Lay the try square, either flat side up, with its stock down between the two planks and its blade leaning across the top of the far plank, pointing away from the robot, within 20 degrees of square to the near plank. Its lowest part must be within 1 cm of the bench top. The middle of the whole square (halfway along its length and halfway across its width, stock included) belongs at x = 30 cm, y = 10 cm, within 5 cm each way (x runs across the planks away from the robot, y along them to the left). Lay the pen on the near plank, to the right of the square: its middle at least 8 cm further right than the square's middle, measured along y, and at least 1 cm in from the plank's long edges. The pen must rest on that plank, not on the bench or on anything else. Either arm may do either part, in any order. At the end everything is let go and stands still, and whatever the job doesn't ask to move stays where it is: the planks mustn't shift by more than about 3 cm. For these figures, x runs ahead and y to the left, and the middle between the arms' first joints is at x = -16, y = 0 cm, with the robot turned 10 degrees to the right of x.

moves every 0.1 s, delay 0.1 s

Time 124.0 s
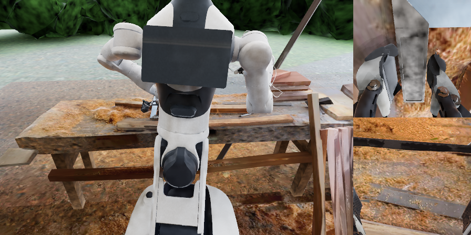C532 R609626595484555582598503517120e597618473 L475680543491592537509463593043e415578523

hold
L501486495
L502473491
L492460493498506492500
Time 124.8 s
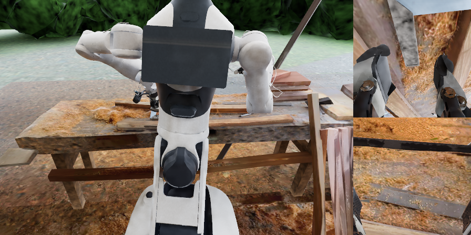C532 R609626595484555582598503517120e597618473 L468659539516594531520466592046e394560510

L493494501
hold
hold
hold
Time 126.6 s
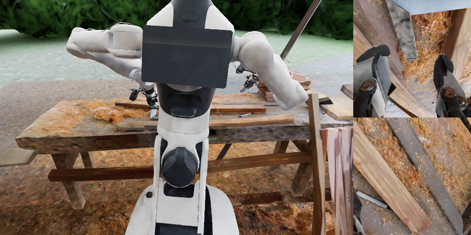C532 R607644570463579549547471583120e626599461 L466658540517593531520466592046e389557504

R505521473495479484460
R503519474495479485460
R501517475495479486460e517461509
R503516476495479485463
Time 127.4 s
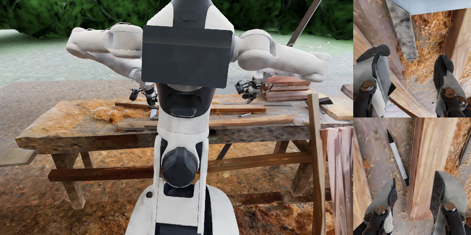C532 R609659550480596519478477595040e641572465 L466658540517593531520466592046e389557504

R500507488498490493500
R501502495499495496500
R500500498
hold
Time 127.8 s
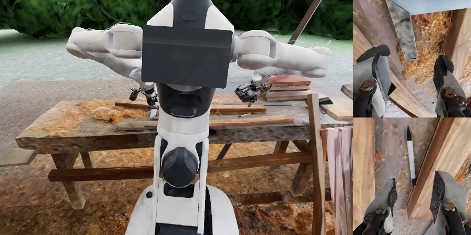C532 R609661547484598515468480593040e641569467 L466658540517593531520466592046e389557504

hold
hold
R500511501501503497482
R501522503502507494482
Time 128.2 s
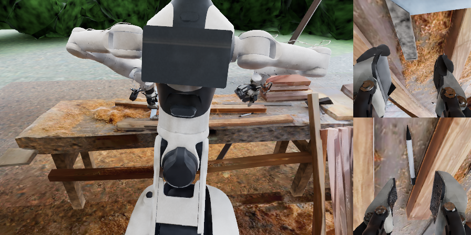C532 R610662547487598517470480593033e641570468 L466658540517593531520466592046e389557504

R497532502502507494490
R497537503502506495500
R498532499500503497500
R498525497
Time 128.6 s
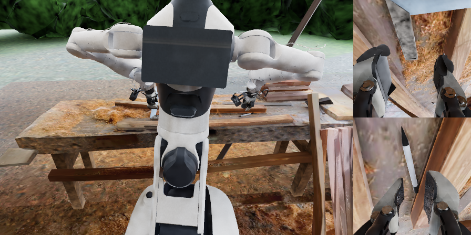C532 R609675548495598520477479595023e639574471 L466658540517593531520466592046e389557504

R500513500e498500508
R499505499e500497505
hold
hold
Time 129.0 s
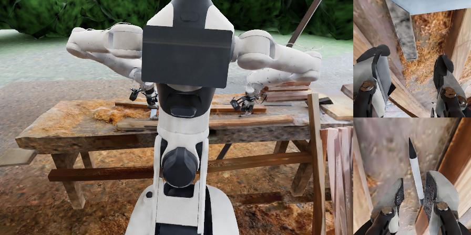C532 R609678548496598520477480595023e638576473 L466658540517593531520466592046e389557504

hold
R499507502
R499514503
R499515501
R499512500
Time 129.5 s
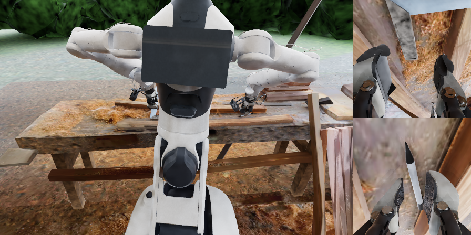C532 R609681549496598520477479595023e637577474 L466658540517593531520466592046e389557504

R499507501500499500476
R499505499500499500476
R500503497499500500489
R500502497499500500493
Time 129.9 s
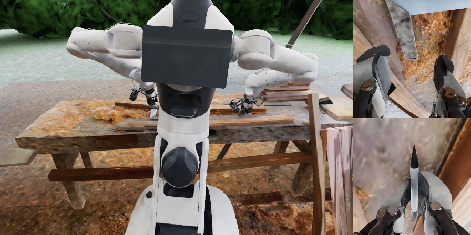C532 R609683550495598521476479595007e637578475 L466658540517593531520466592046e389557504

R500502497499500500493
R500502497499500500493
R500502497
R500503497
R500502497
R500502498
R500502498
R500502498
R500502497
R500502497
R500502498
R500502498
R500502498
R500502497
R500502497
R500499497
R500496497
R500493498
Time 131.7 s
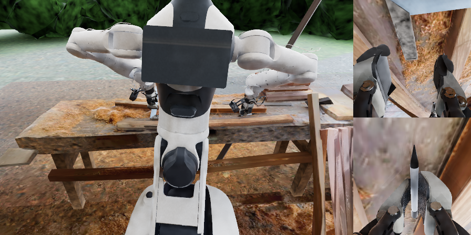C532 R609683549495598520476480595007e637577475 L466658540517593531520466592046e389557504

R500490500
R500492501
R501496502
R501499502
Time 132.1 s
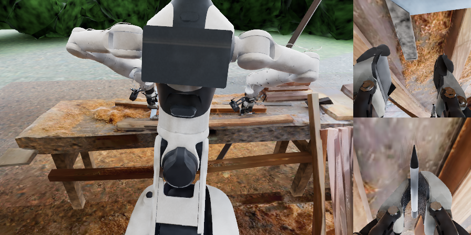C532 R609681548495598519476480595007e638576474 L466658540517593531520466592046e389557504

R501499502
R501499501
R501499501
R501499502
R501499502
R501499501
hold
R500499502
R500499501
R501499501
R500486502
R500473502
R502474488499502500493
R503483471497505499493
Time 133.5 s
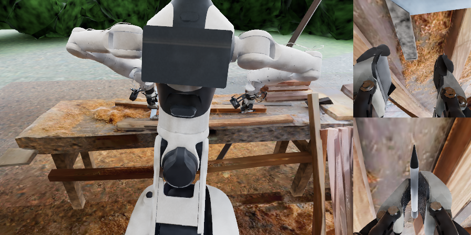C532 R609673547496598518478481596007e639573471 L466658540517593531520466592046e389557504

R503493460495506498493
R501498458495505499493
R502502464497503500493
R502503469
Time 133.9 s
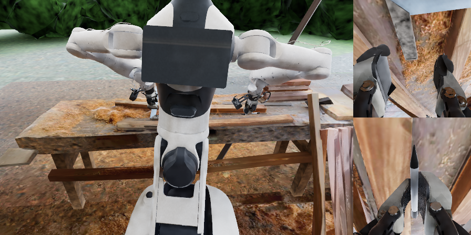C532 R610672531498599513485487598007e642569463 L466658540517593531520466592046e389557504

R501502483
R500501494
hold
hold
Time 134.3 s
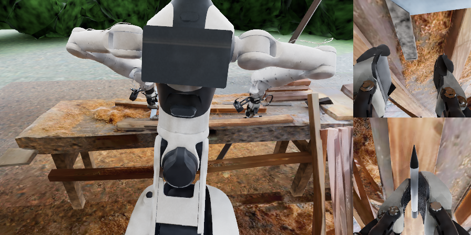C532 R610672526498599512485488598007e642567460 L466658540517593531520466592046e389557504

R500504501
R501509500
R500511500
R500510500
R499505500
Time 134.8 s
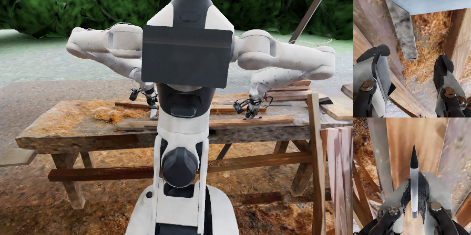C532 R610676527498599512485487598007e642568461 L466658540517593531520466592046e389557504

R500502500
hold
hold
R499500500499500500519
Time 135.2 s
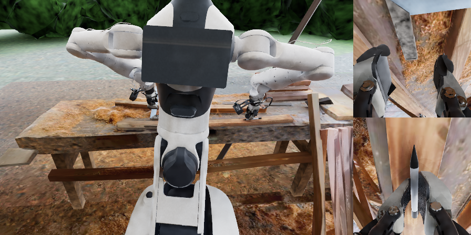C532 R610676526498599512485488598007e642568461 L466658540517593531520466592046e389557504

R499499500499500500519
R500497501500500500514
R500495502
R498478501503502502500
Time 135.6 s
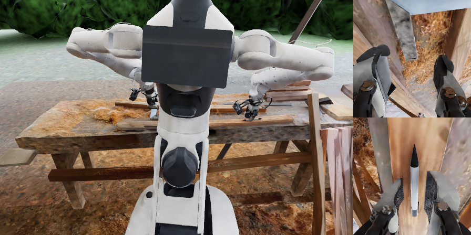C532 R610676526498599511484489598024e642567460 L466658540517593531520466592046e389557504

R496462501505504504500
R493456501508506507500
R490456501510508509500
R494474499506505505500
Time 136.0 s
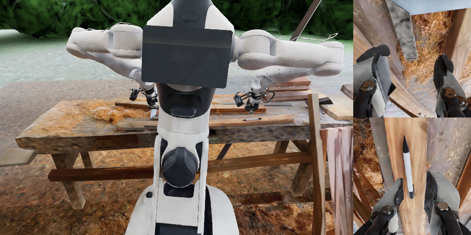C532 R607660526490597522495478597024e643560453 L466658540517593531520466592046e389557504

R499492500
hold
hold
hold
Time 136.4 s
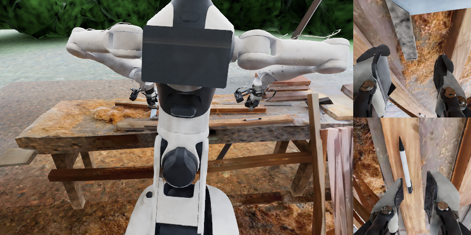C532 R606658526489597523496476597024e644557450 L466658540517593531520466592046e389557504

hold
hold
hold
hold
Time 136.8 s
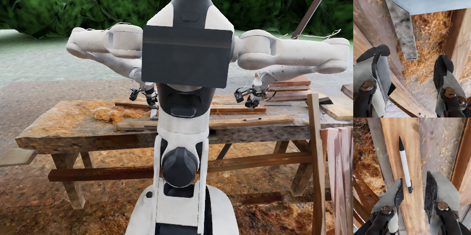C532 R606658526489597524496476597024e644557450 L466658540517593531520466592046e389557504

hold
hold
hold
hold
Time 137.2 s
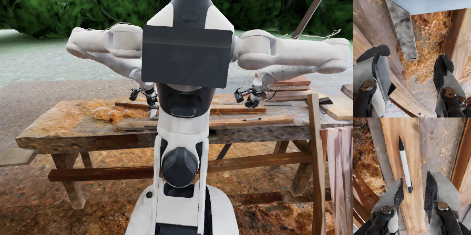C532 R606658526489597524496476597024e644557449 L466658540517593531520466592046e389557504

hold
hold
hold
hold
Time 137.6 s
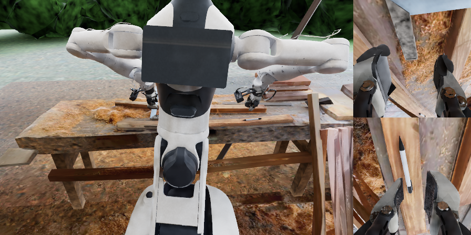C532 R606658526489597524496476597024e644557449 L466658540517593531520466592046e389557504

done
